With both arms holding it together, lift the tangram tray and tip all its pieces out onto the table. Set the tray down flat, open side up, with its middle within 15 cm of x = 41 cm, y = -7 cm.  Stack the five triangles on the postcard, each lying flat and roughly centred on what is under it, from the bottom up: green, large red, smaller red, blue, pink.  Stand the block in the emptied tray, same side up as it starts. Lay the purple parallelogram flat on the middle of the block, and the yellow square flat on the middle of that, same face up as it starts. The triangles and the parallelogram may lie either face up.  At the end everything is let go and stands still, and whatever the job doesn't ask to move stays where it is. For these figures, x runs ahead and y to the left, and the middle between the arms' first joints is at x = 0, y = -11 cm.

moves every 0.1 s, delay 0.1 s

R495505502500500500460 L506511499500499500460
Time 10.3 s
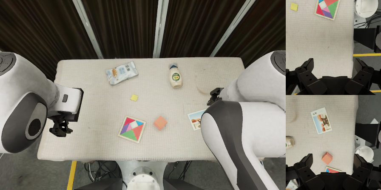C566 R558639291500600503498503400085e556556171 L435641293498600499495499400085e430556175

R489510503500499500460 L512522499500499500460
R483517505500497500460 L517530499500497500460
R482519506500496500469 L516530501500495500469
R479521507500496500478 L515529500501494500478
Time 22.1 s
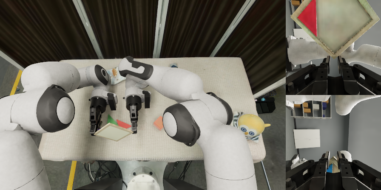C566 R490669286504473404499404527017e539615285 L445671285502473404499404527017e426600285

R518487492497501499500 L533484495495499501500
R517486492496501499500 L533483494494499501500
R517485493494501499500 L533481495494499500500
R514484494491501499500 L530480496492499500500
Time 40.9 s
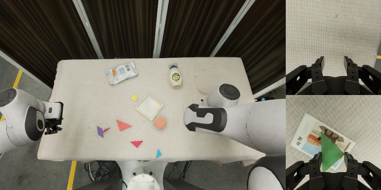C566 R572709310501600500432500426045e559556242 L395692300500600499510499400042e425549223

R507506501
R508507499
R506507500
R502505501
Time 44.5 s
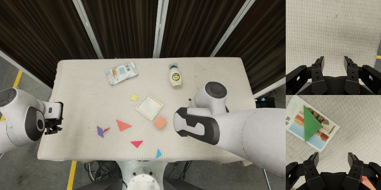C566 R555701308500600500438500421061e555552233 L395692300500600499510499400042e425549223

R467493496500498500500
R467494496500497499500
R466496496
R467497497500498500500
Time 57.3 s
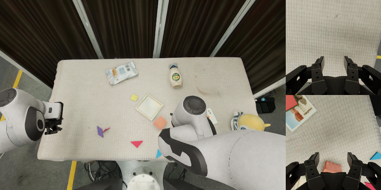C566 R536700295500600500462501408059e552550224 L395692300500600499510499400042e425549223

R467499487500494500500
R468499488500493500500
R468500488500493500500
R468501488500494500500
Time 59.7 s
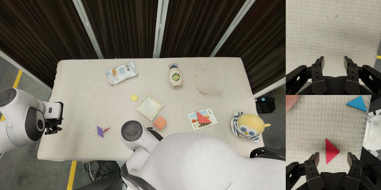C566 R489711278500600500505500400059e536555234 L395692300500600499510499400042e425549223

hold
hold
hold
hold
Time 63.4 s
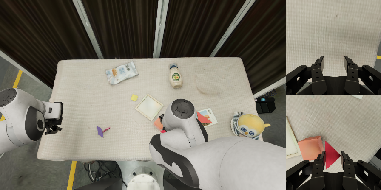C566 R529699292500600500558500419031e551549221 L395692300500600499510499400042e425549223

R533500512500489500490
R533502512500489500490
R532503513500489500490
R533503514500490500490
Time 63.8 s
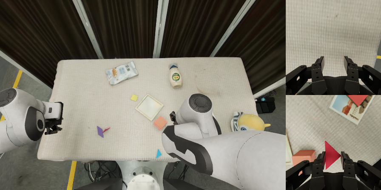C566 R543699297500600500571500430031e554550223 L395692300500600499510499400042e425549223

R533504513500490500490
R533505512500489500490
R533506513500489500490
R532507514500489500490
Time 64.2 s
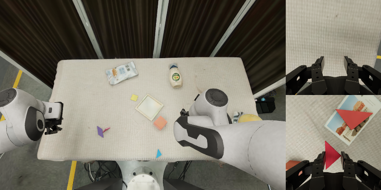C566 R557701302500600500582500442031e557551228 L395692300500600499510499400042e425549223

R531508514500489500490
R528509512500489500490
R525509510500489501490
R521509509500490501490
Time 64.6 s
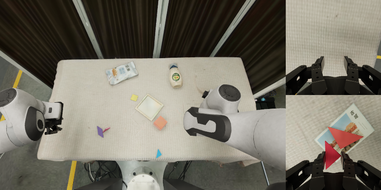C566 R570704307500600500590500457031e559553235 L395692300500600499510499400042e425549223

R518508508500490500490
R509505505500494500490
R507505504501494500490
R508506504501492500490
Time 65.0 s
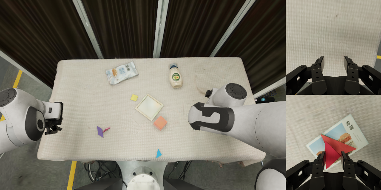C566 R576707309500600500595500468031e561555240 L395692300500600499510499400042e425549223

R509507504500494500490
R507507504500495500490
R504505504500496501490
R504506502500496501490
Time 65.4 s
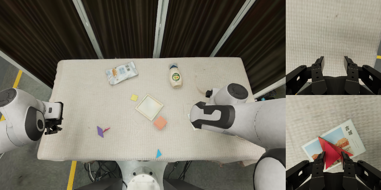C566 R579709310500600500597500477031e562556243 L395692300500600499510499400042e425549223

R504504502
R502505502
R501506502
R502507502
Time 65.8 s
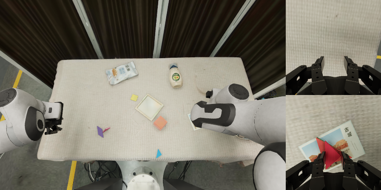C566 R580710311499600500598500480031e563557244 L395692300500600499510499400042e425549223

R501504502
hold
hold
hold
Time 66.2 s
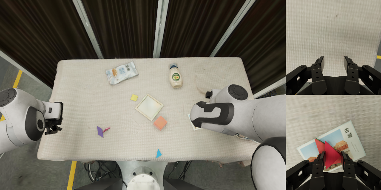C566 R581712311499600500598501480031e563558246 L395692300500600499510499400042e425549223

hold
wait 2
R500500500500500500514
R500500500500500500514
R501501500500500500514
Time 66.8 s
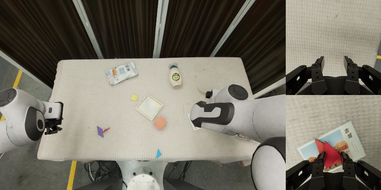C566 R581712311499600500598501480031e563558246 L395692300500600499510499400042e425549223

R501501500500500500508
R500500500
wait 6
R496493497
R492486494
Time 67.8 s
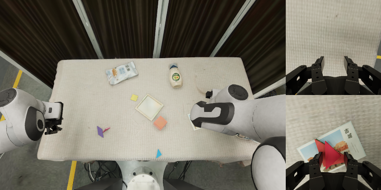C566 R581712311499600500598501480045e563558245 L395692300500600499510499400042e425549223

R484484489
R480488485
R476494481500501499500
R474495480
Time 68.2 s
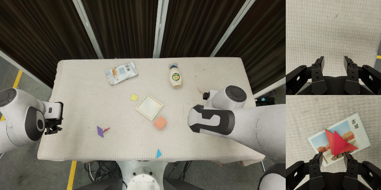C566 R574706306499600500598501479045e561554238 L395692300500600499510499400042e425549223

R472497480
R472498480
R472499481501501500500
R472500480
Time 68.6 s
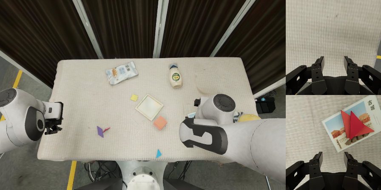C566 R563705298500600500598500479045e558552231 L395692300500600499510499400042e425549223

R471501480
R471501481500501500500
R472501481
R472502481
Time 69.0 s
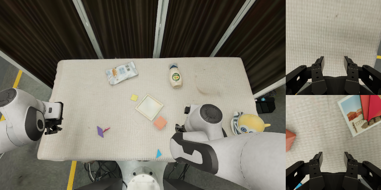C566 R550706289500600500597500477045e555550225 L395692300500600499510499400042e425549223

R472503480
R471503480500501500500
R471503481
R471503481501501500500
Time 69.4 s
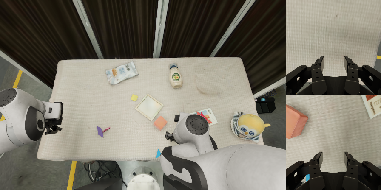C566 R538707280500600499597500477045e552549222 L395692300500600499510499400042e425549223

R474504483
R477504484
R481503487500501500500
R483504489
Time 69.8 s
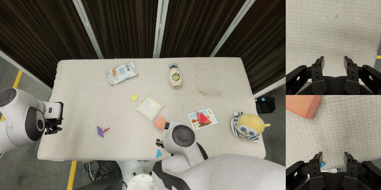C566 R527708273500600500597500476045e549549221 L395692300500600499510499400042e425549223

R490503494
R491503495500501500500
R491502495
R490502494
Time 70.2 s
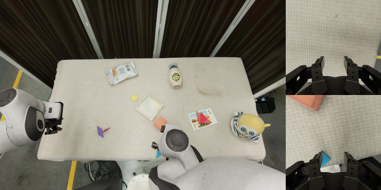C566 R523709270500600500597500474045e547550221 L395692300500600499510499400042e425549223

R492502496
R494503497
R493503496
R495502497
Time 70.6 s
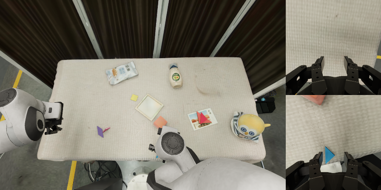C566 R520710268500600500597500474045e546550222 L395692300500600499510499400042e425549223

R495502498
R495503497
R494504497
R497502499
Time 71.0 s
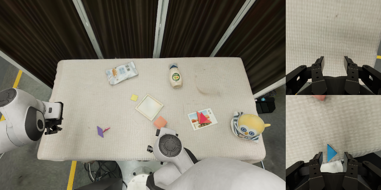C566 R518711266500600500597500474045e546550223 L395692300500600499510499400042e425549223

hold
hold
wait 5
R500504500500501501491
R500507500500500500491
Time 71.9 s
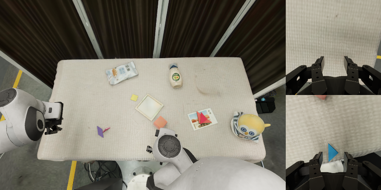C566 R518711266500600500597500474044e545551224 L395692300500600499510499400042e425549223

R500509500500500500494
R500507501
R500505501
R499504499
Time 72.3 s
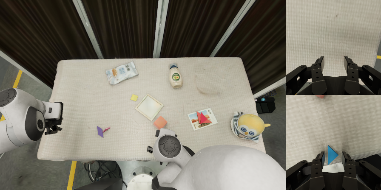C566 R518714266500600500597500474037e545552230 L395692300500600499510499400042e425549223

R499504500
R500503500
hold
hold
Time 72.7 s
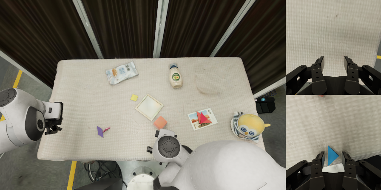C566 R518715266500600500597500474037e544553232 L395692300500600499510499400042e425549223

hold
hold
R500500500500500500463
R500500500500500500463
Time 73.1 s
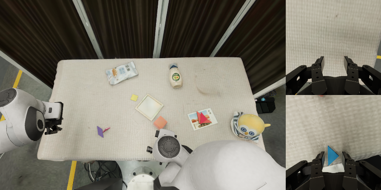C566 R518715266500600500597500474037e544553232 L395692300500600499510499400042e425549223

R500500500500500500466
R500500500500500500476
R505491503500501500478
R509481506500502500478
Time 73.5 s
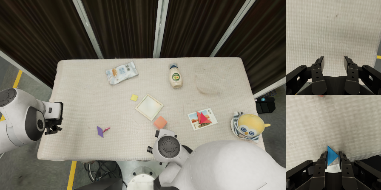C566 R518715267500600500596500473022e544552230 L395692300500600499510499400042e425549223

R518478511500506500478
R519483512500510500490
R525490516499511500490
R529491519499511500490
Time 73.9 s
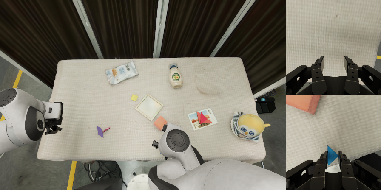C566 R525708272499600501593501462022e548549219 L395692300500600499510499400042e425549223

R528491519500511500490
R527493518500511499490
R529496518499511499490
R529496520499511500490
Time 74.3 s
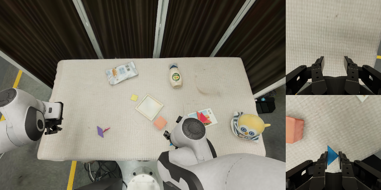C566 R537704280500600501585500447022e552549218 L395692300500600499510499400042e425549223

R527497521500511500490
R527498519500510500490
R528499519499511500490
R529500520499511500490
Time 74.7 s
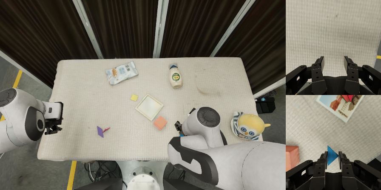C566 R549703288500600501574501433022e555549221 L395692300500600499510499400042e425549223

R528501521500511500490
R527502520500511500490
R527503519499511500490
R527503520499511500490
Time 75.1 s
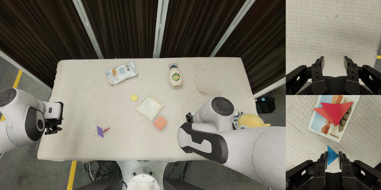C566 R562703297500600501561501421022e558551228 L395692300500600499510499400042e425549223

R524504518499511500490
R521505516500512500490
R517505513500512500490
R515505512500511500490
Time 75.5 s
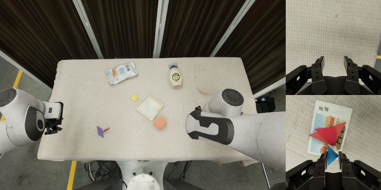C566 R571705303500600500548500412022e560553234 L395692300500600499510499400042e425549223

R508503507500506501490
R507504505500506501490
R507504505500508501490
R507505506500506500490
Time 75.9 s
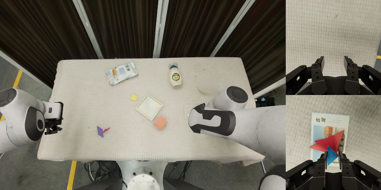C566 R576707307500600501534501406022e561554238 L395692300500600499510499400042e425549223

R505505505500505500490
R503504504500504500490
R504505504500504500490
R502504503
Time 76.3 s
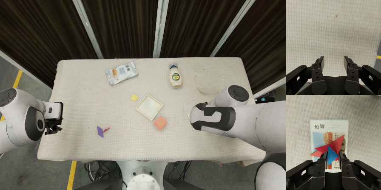C566 R579708309500600501528500404022e561556241 L395692300500600499510499400042e425549223

R501505502
R501505502
R501506502
R501504501
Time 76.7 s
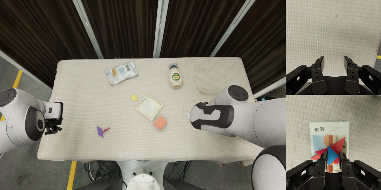C566 R580710309500600500526500403022e562557243 L395692300500600499510499400042e425549223

hold
hold
hold
R499500500500500500525
R499500500500500500525
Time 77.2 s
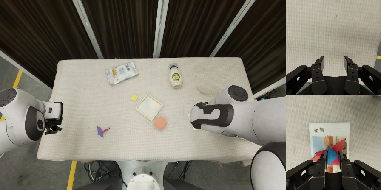C566 R580711310500600500526500403022e562557244 L395692300500600499510499400042e425549223

R499500500500500500525
R499500500500500500516
R500500500500500500507
hold
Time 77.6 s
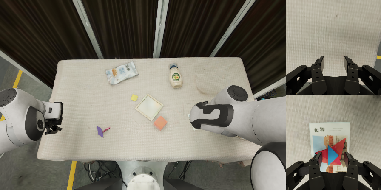C566 R580711310500600500526500403046e562557244 L395692300500600499510499400042e425549223

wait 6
R491490499
R482480498
R472478496499499500500
R470484495499498500500
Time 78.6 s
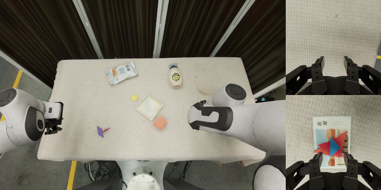C566 R574706310500600501526501404046e560555240 L395692300500600499510499400042e425549223

R469492495500498500500
R467493495500498500500
R467493495500497500500
R467494495
